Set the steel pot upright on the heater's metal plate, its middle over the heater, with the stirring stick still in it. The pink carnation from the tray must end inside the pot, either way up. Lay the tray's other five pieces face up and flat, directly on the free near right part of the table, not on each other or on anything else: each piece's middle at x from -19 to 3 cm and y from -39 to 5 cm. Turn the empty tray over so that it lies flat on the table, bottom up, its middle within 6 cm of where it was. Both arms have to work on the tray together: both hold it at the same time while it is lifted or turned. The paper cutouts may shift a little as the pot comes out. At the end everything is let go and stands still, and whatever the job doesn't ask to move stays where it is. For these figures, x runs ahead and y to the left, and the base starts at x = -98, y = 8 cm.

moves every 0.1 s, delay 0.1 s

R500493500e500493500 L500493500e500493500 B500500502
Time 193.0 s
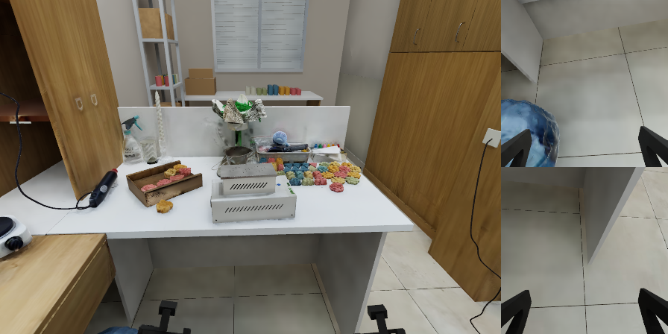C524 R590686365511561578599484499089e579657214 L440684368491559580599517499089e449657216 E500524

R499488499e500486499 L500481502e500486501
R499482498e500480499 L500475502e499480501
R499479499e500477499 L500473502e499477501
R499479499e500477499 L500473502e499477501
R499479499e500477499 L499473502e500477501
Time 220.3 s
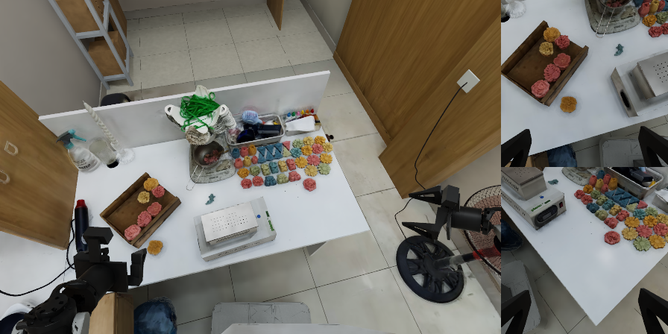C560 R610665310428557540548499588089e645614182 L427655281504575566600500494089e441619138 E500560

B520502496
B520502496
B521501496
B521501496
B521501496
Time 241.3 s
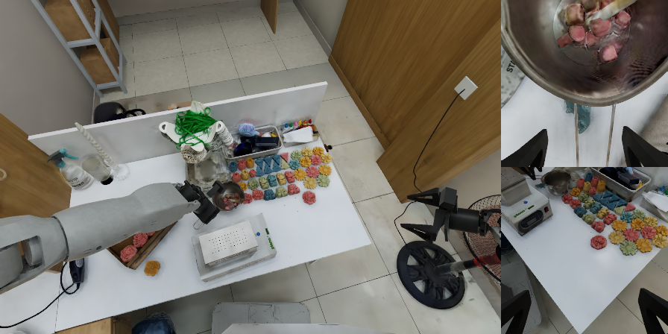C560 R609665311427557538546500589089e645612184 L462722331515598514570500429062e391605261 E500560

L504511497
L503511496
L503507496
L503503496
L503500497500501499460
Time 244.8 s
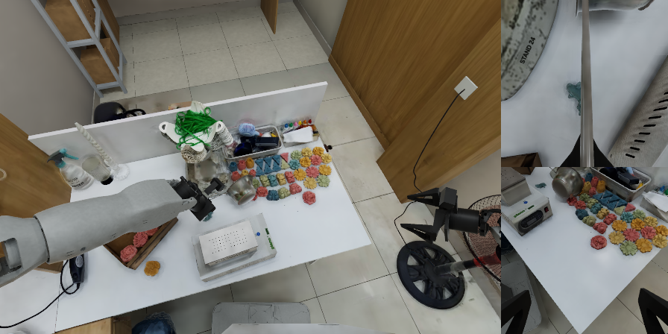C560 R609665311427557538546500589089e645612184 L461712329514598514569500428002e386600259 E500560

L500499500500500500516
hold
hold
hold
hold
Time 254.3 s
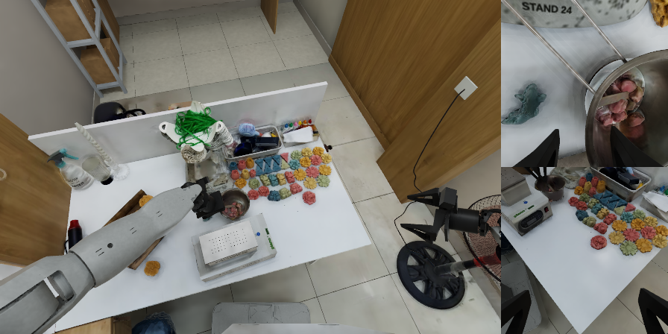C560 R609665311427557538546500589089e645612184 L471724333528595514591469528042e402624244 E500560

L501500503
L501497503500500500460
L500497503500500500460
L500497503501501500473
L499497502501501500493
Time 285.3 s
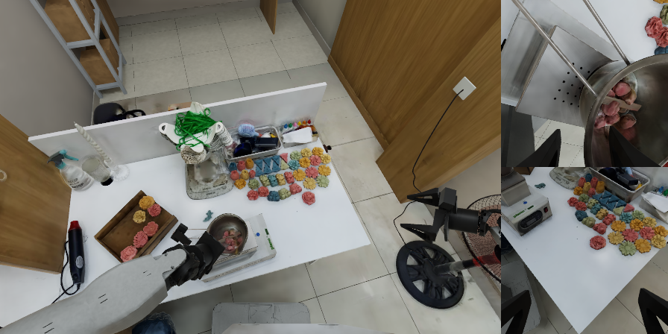C560 R611662311427557539546499589089e647609183 L477685288523592532559460570040e382608206 E500560

L494488495
L494489493
L494488492
L495488493
L495488493
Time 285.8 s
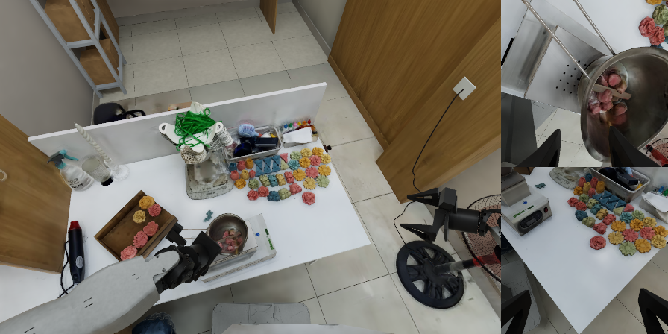C560 R611662311427557539546499589089e647609183 L476678286523592533559460570040e378603206 E500560

L495490493
L495491493
L496496495e493492503
L498500497e495495503
hold
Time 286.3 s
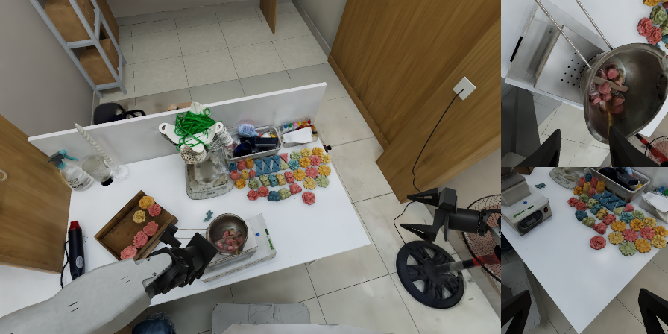C560 R611662311427557539546499589089e647609183 L474673284523592533559460570040e375599206 E500560

L499501502
hold
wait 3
L492497500500500502500
L485494499500501505500
L479491500500502507500
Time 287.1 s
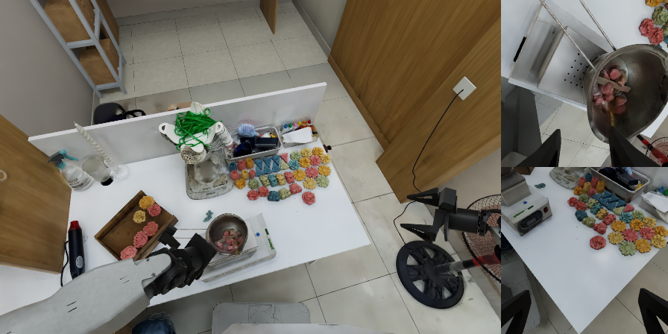C560 R611662311427557539546499589089e647609183 L474673283522592532559461571040e374598206 E500560

L477490501500503508500
L477490502500503509500
L477490502501503509500
L466493513500505508500e486473512
L452497523498507509500e483466514
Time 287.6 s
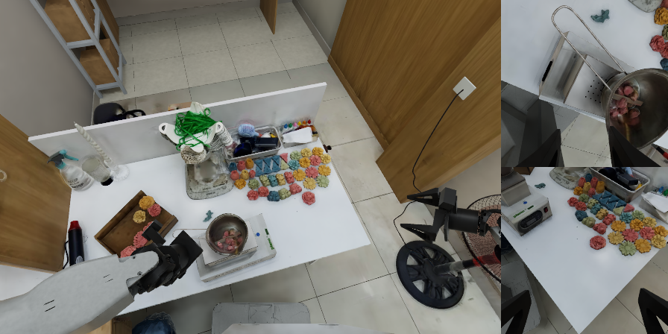C560 R611662311427557539546499589089e647609183 L462668283511595531567470568040e369589209 E500560

L438503540497507510500
L435510550498507510500
L437514551497507508500
L440515551497507507500
L442522551496507507540
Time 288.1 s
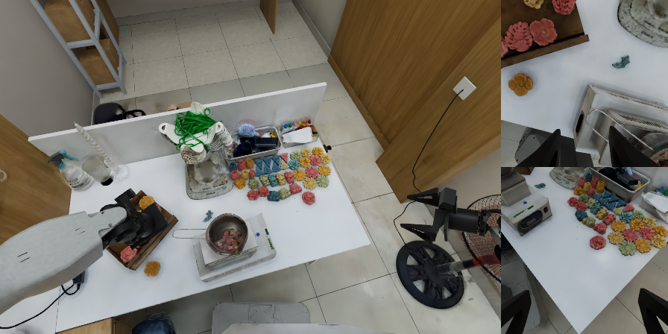C560 R611662311427557539546499589089e647609183 L434671302501597524580485559040e365579216 E500560

L446528552497507508540
L466530542496505504529
L482529529495502499510
L488529523495502498500
L487529522495502498500
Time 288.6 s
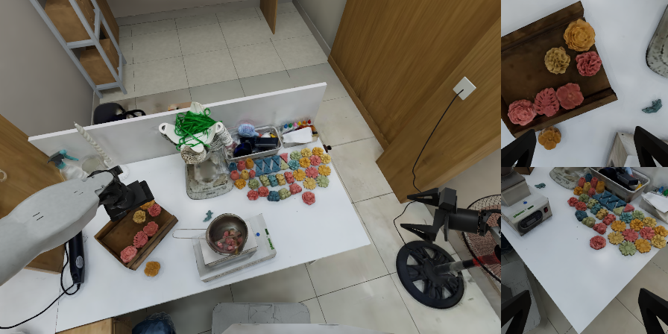C560 R611662311427557539546499589089e647609183 L413683322496598517585495552082e370589224 E500560

L488531522495502499500
L490531522495502499500
L493532521495502498500
L494533521495501498500
L491537523495502499500
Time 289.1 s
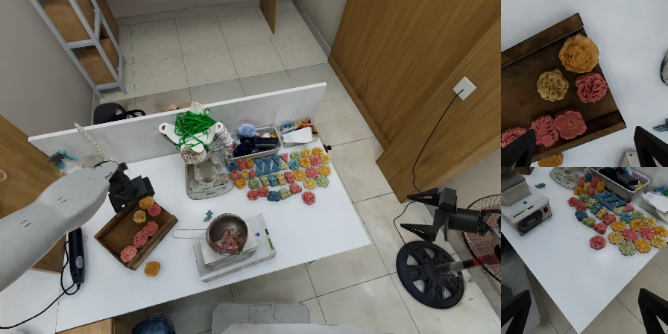C560 R611662311427557539546499589089e647609183 L408696330499600508587497550082e377599231 E500560

L490541525494502499500e528520537
L494532521495502499500e522512533
L495520519497501499500e516507527
L497507515
L500501507
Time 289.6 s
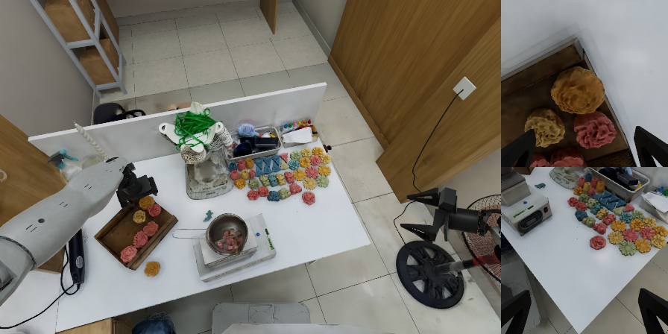C560 R611662311427557539546499589089e647609183 L404712338501600499588499548082e388606244 E500560

hold
L499503498
L500503498
L499503498
L499503499
L500503499
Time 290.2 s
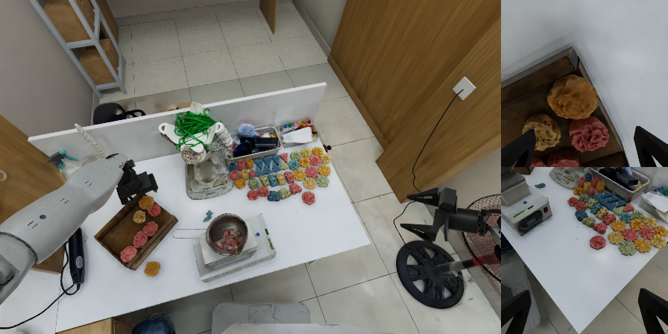C560 R611662311427557539546499589089e647609183 L404711341502600500588499548082e389606246 E500560

L500503499
L500502499
L500502499
L500502500
L501502500
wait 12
L496505497500496500500
L492508495500492500500
L493515495500494501500
L496519497
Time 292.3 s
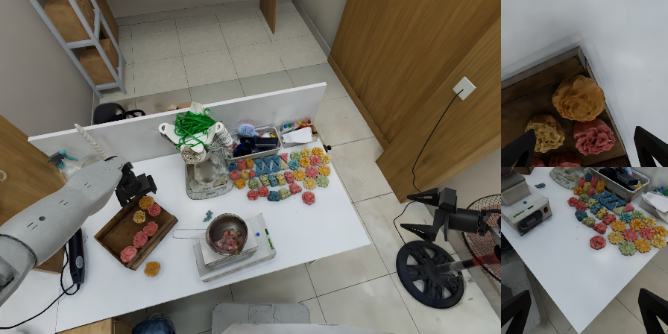C560 R611662311427557539546499589089e647609183 L402713340501600500586499551082e389607245 E500560

L501521500
L505523501
L503519502e508505510
L502515502e506502510
L499509507
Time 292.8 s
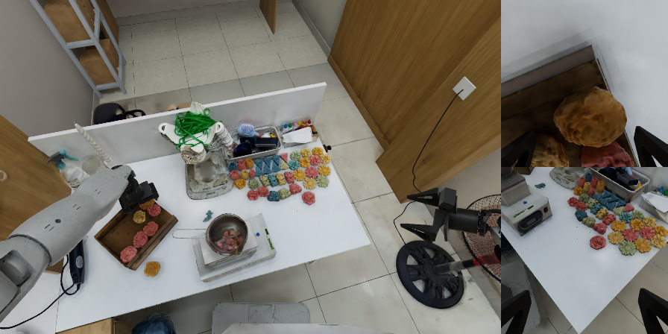C560 R611662311427557539546499589089e647609183 L401723337500600499585501552082e393610247 E500560

L497508509
L500505506501499499495
L502503504500500499495
L502501503500500499490
L501500503500500500490
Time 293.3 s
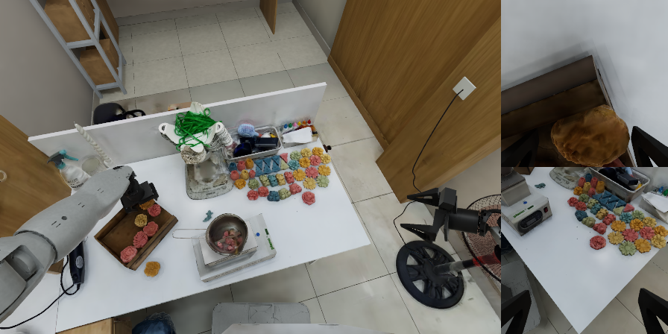C560 R611662311427557539546499589089e647609183 L400726339501600499585500553075e394610249 E500560

L501500502501500500490
L501500502501500500490
L500501501500500500490
L500502501500499500490
L500501501500500500490
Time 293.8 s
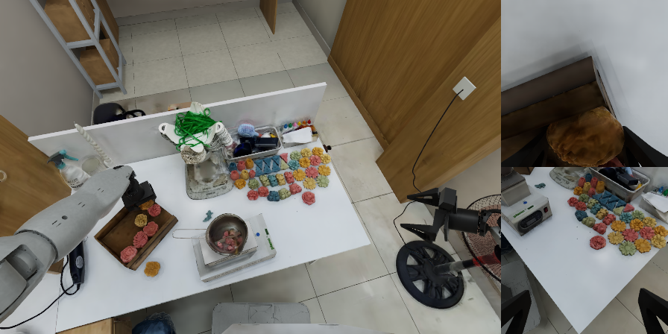C560 R611662311427557539546499589089e647609183 L400726339501600499585500553059e395610249 E500560

L501501501500500500495
L501501501500500500495
L500501501500500500495
L500502501500500500505
L500502500
L501502500
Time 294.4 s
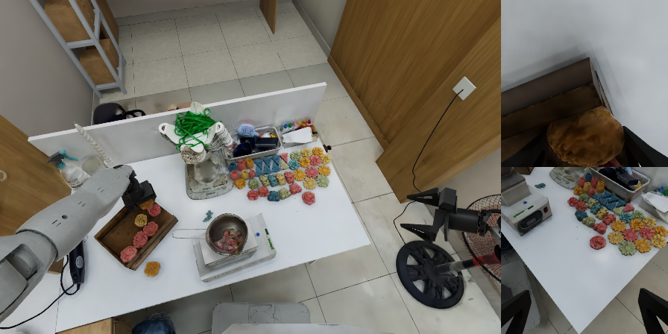C560 R611662311427557539546499589089e647609183 L401725339501600500585500553059e395610250 E500560

L500502499
hold
hold
hold
L500502499
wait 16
L500496502
L500490503
L501483504
L500478505
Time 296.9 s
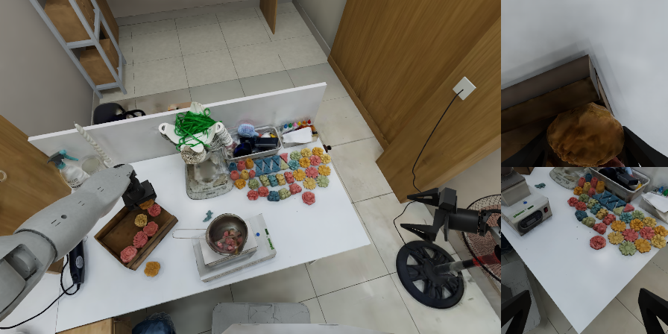C560 R611662311427557539546499589089e647609183 L401723339500600499585501553059e393609249 E500560

L500467504
L501458502
L516456497503511499500
L527460492505521500500
L542468484505530499500
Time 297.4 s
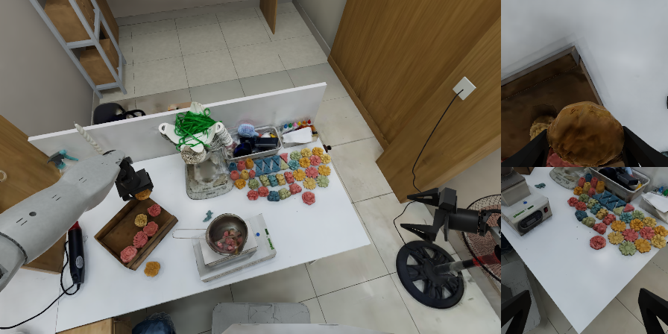C560 R611662311427557539546499589089e647609183 L404707341501600501587499550059e386603246 E500560

L549473479505532499500e479477491
L552474479506533499500e482477495
L551470484506533499500
L546464491508532500500
L548467489507532499500
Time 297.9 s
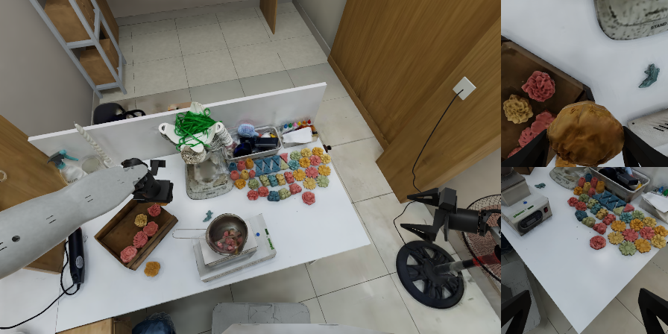C560 R611662311427557539546499589089e647609183 L430691331504599510599497490059e377593242 E500560

L553473484505532499500
L553476486505532499500e497485516
L558478495505525499500e505492525
L566476503505521499500e512494537
L577480512504513499500
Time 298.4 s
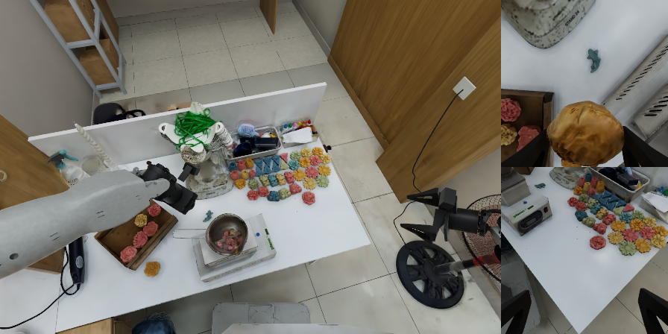C560 R611662311427557539546499589089e647609183 L452682324510599513584498446059e376588246 E500560

L589484518503507498500e538516555
L594491518502504498500e548522556
L592496518e554525554
L589505512500501500500e559528548
L590514504e564529545
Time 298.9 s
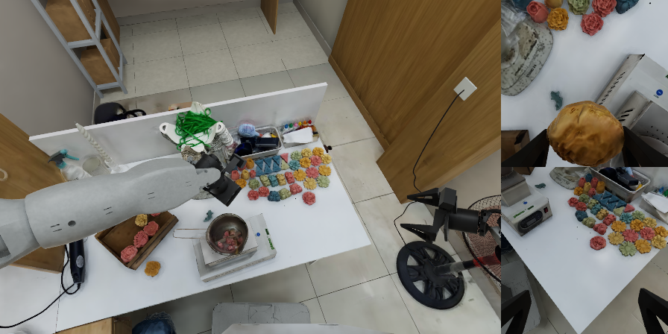C561 R609665309427557539547499589089e644611182 L484679329512598516579500439059e389596265 E500560

L589527487497501501500e567531538
L589537473495501503500e570532533
L583546462494501504500e571533526
L578551455493501504500e571533520
L576555450493501505500e572533515
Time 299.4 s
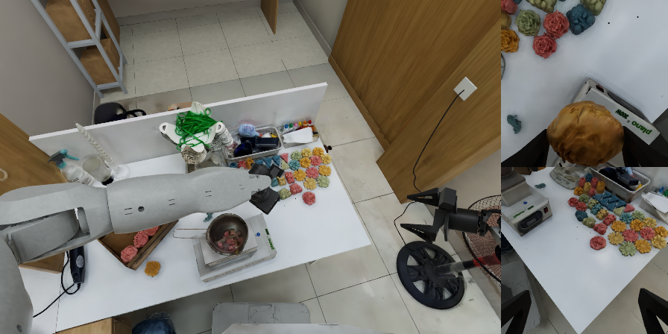C561 R609665309427557539547499589089e644611182 L511690324509599512579500439059e411606277 E500560

L574557446492501505500e574534509
L571559445492501505500e576535502
L569559447493501504500e577535495
L557561456494500504500e569534489
L546562463495500503500e562532483
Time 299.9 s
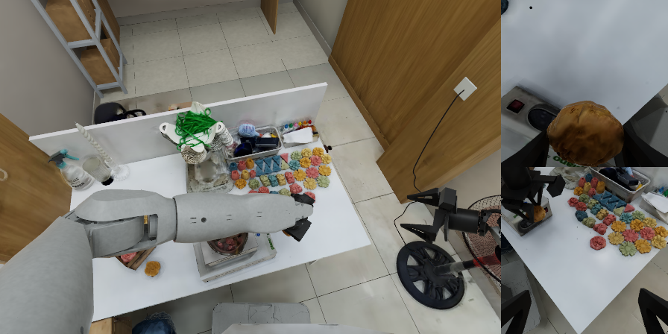C561 R609665309427557539547499589089e644611182 L535710307502600503579500438059e435617279 E500560

L530558474497500501500e547528480
L516550485e532522480
L505533493
L498523500
L501512502
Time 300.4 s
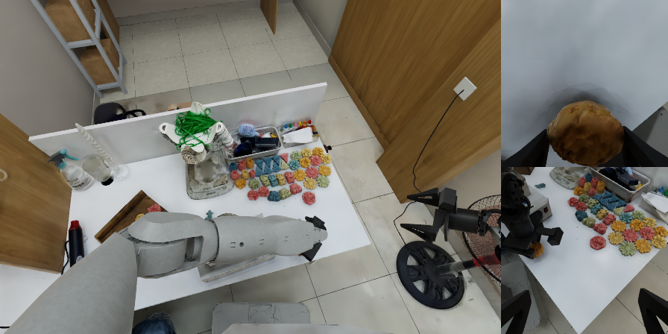C561 R609665309427557539547499589089e644611182 L545732297500600499579499438059e452627272 E500560

L502508501e505509491
L504504499e503508492
L502505494
L501504494
L501502497
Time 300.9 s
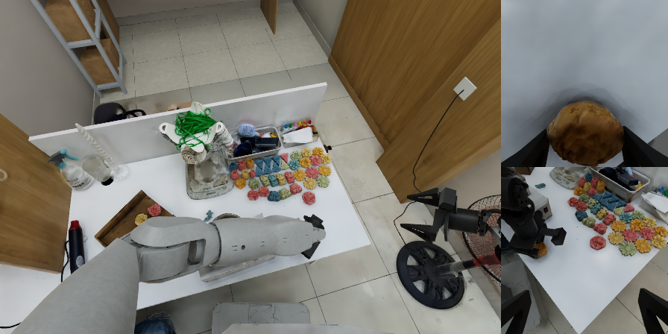C561 R609665309427557539547499589089e644611182 L545734299500600501579500439059e454628270 E500560

L501502498
L501502499
L501502499
hold
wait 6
L500501500500500500518
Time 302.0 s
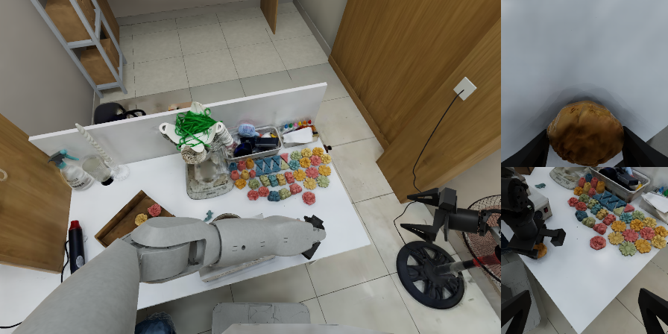C561 R609665309427557539547499589089e644611182 L545735299501600500579500439059e454628270 E500560

L500501500500500500518
L500501500500500500513
hold
hold
L499502500
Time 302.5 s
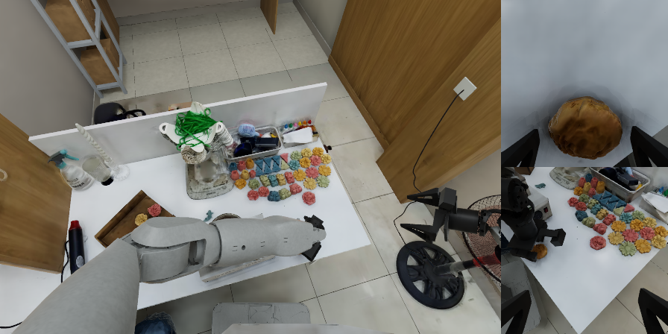C561 R609665309427557539547499589089e644611182 L545735299501600500579499439076e454628270 E500560

L500502500
L500496502
L500490503
L500484505
L500479507
L498469510
L497460511
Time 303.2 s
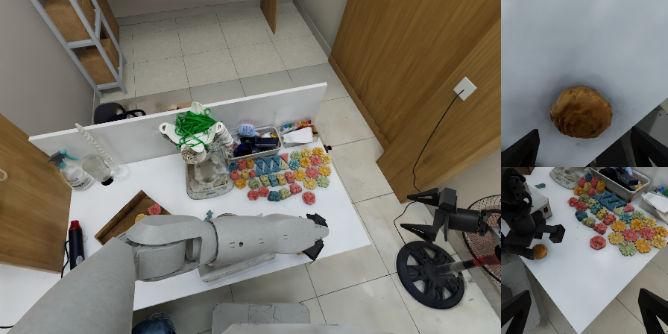C561 R609665309427557539547499589089e644611182 L546728299500600499579499439076e451627272 E500560

L490461529502499499500
L481468548504498498500e478474528
L471481566506496498500e479471530
L466488578507494497500
L464494578507494497500
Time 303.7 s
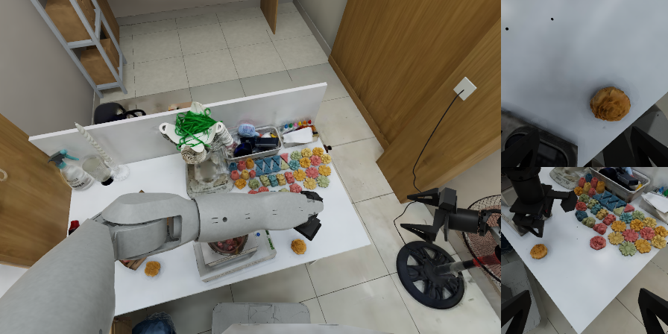C561 R609665309427557539547499589089e644611182 L540713315505600501580497440076e443619280 E500560

L463497572507494498500
L462503557506495499500
L461508545504496499500
L458515531
L454520523
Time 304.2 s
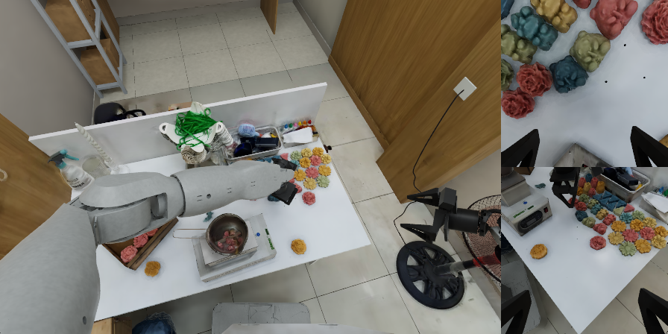C561 R609665309427557539547499589089e644611182 L524713343509599510584498446076e437612286 E500560

L455522517
L457520514e485505491
L469514511e489507491
L477513505
L488510499
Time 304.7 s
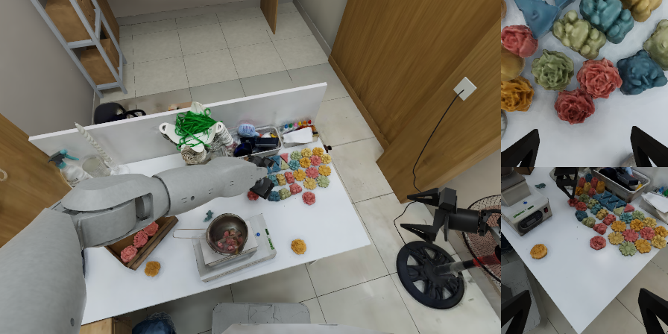C561 R609665309427557539547499589089e644611182 L505721350508599512585499447076e430611284 E500560

L497505499
hold
hold
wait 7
L502505501
L503508502
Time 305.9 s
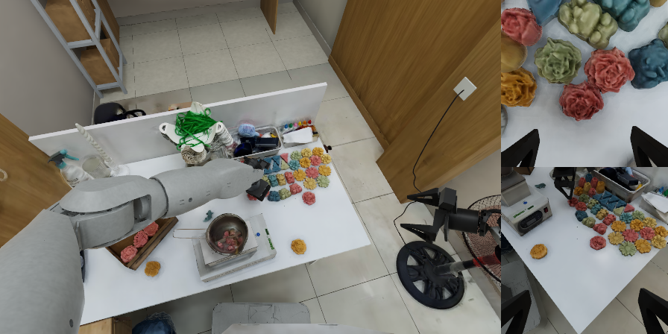C561 R609665309427557539547499589089e644611182 L503723349507599511585499447076e430611283 E500560

L503514502
L502518500
L500523497
L500524497e514516490
L500521498e512516490
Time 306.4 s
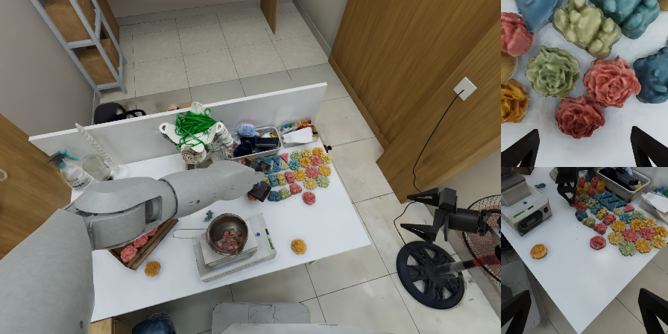C561 R609665309427557539547499589089e644611182 L504729351508599512585499447076e435614283 E500560

L500519495
L499514495499500500495
L498507501500500500495
L497504503500500500490
L497503503500500501490
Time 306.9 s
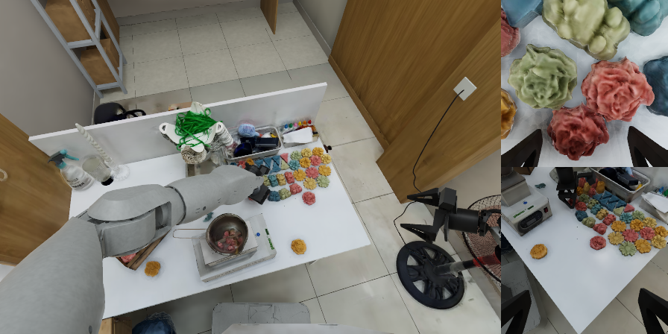C561 R609665309427557539547499589089e644611182 L504734350508599511585499447071e439617281 E500560

L498502502500500501493
L500501502e501505497
L500501501500500500490e501505497
L499502499500500500495
L498504497499500500490
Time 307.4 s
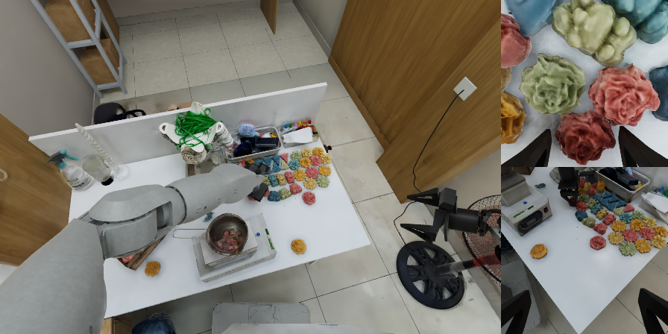C561 R609665309427557539547499589089e644611182 L504734352508599512585500447054e439618280 E500560

L499502500500500500490
L501501501500500500490
L500502500500500500490
L499502499500500500490
L499503499500500500490
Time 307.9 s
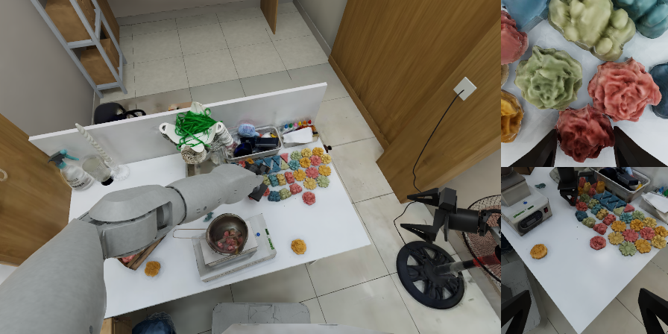C561 R609665309427557539547499589089e644611182 L504734352508599512585500447046e439618280 E500560

L500503499500500500495
L501502498500500500495
L500503499500500500495
L500503499500500500505
L501502499
L499502499
L500502499
L500502499
L500502499
L500502500
L499503500
L500503499
L501502499
L501502499
L495502497
L490501494
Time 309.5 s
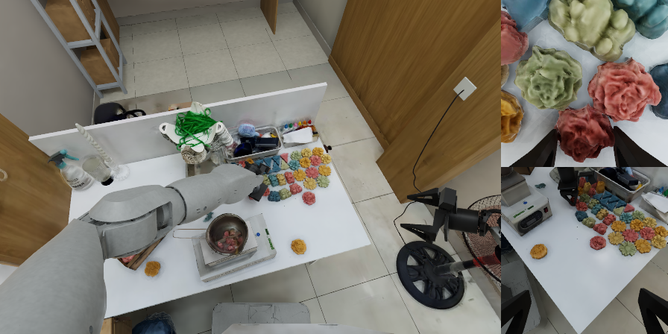C561 R609665309427557539547499589089e644611182 L504734352508599512585499447046e439618280 E500560

L482501492
L478502492
L478504493
L478505494499499502505
L483506495
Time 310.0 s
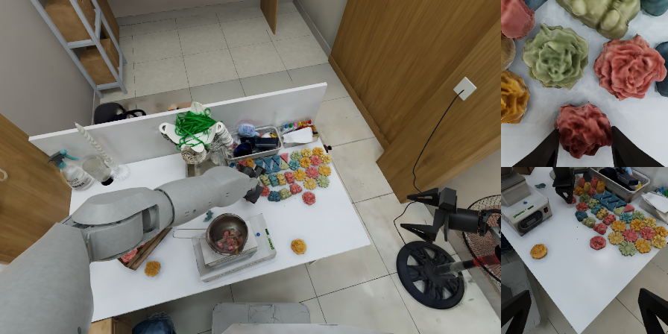C561 R609665309427557539547499589089e644611182 L500733349510599512584498446043e433617279 E500560

L486506496
L489506497
L490506497
L490506496
L490506497
L490506497
L490506497
L490506497
L490506497
L491506497
L490506497
L490506497
L490506497
L490506497
L490506497
L490506497
L491506497
L490506497
L490506497
L490506497
L491506497
L490506497
L490506497
L490506497
L490506497499500502517
L490506497499500502517
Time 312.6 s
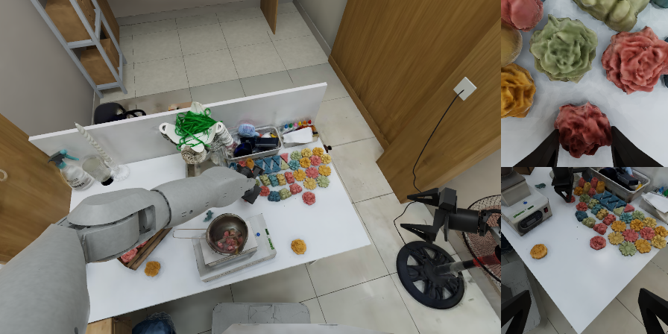C561 R609665309427557539547499589089e644611182 L499733348510599512584498447045e431617278 E500560

L492505498500500502511
L499499504
L503497505
L503498505
L502498504
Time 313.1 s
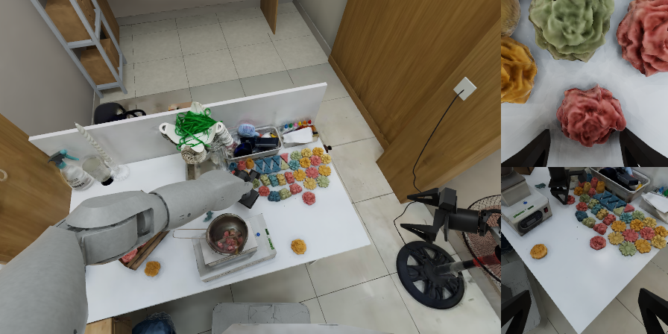C561 R609665309427557539547499589089e644611182 L495736346507599511585499447057e430617277 E500560

L501493502
L500488501
L501482500
L498479501
L502481501500502500495
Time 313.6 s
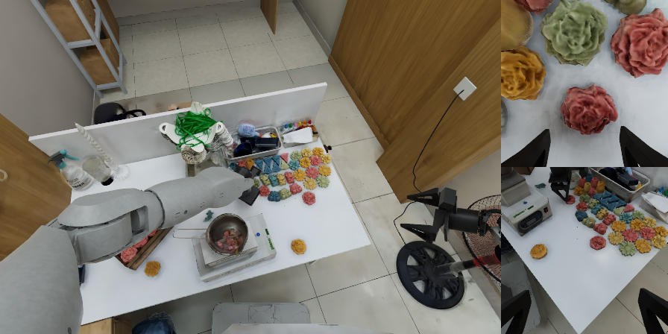C561 R609665309427557539547499589089e644611182 L496730347507599512585500447057e428616278 E500560

L505484503500504500495
L515492507500512500490
L524498511500518499490
L531500515501521500490
L534498518502521500490
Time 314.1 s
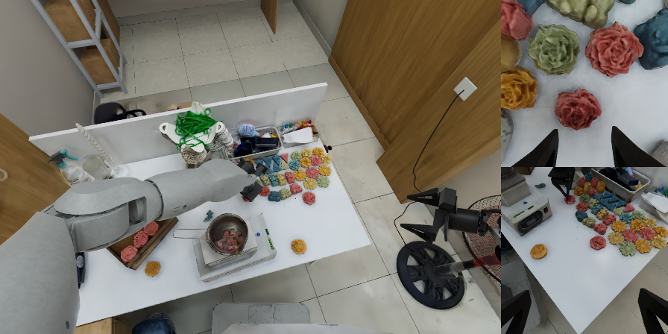C561 R609665309427557539547499589089e644611182 L501725348510599508573498432042e429611283 E500560

L535497520503521499490e534498514
L534499519502521499490e535502509
L530504513501518499490
L527507507500518500490
L523502508501514500490
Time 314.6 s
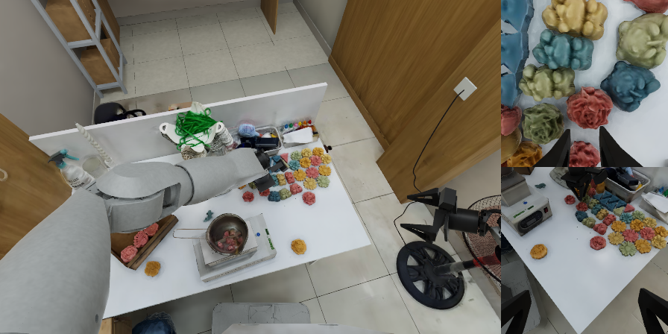C561 R609665309427557539547499589089e644611182 L515726356514599506545499411022e444609290 E500560

L517498512502509500490e519508498
L510498507501504499492e508510494
L500506498
L495511490
L498507494
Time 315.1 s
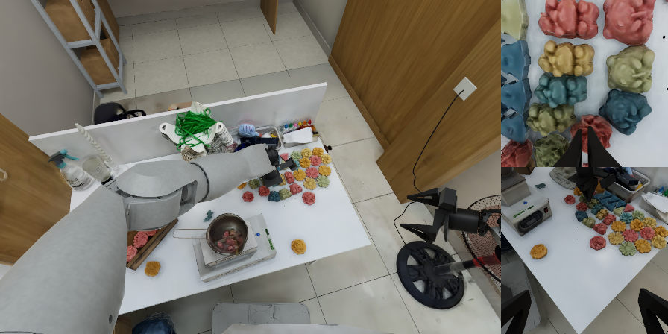C561 R609665309427557539547499589089e644611182 L521724359515599507534502406005e451609291 E500560

L499504498
L499503499
hold
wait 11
L504504501500500500496
L508507502
